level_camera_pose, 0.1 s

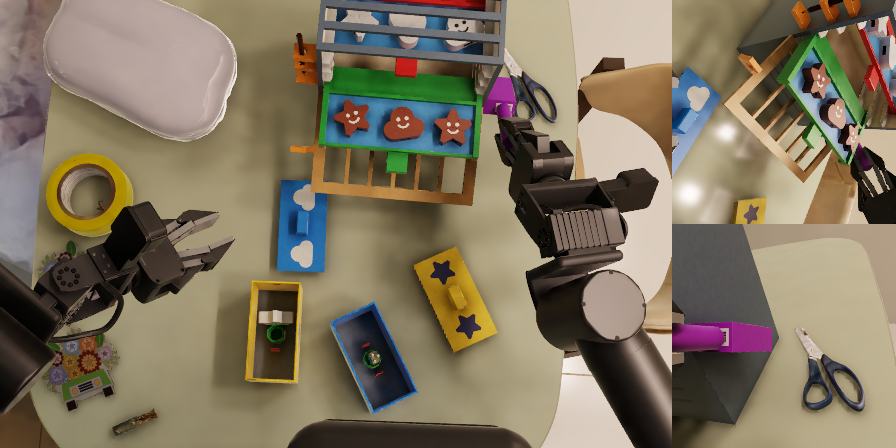R 232 1009 355, -23 59 77, -6 79 -62, 18. L -152 965 207, 69 57 45, 55 0 -84, 29. Camera 1168, 0 97 22, 100 0 0
R558752339477559577494579438018 L462741302569557545555500416029

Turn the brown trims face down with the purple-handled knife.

R558751337477559577494578438000 L462741302569557545555500416030
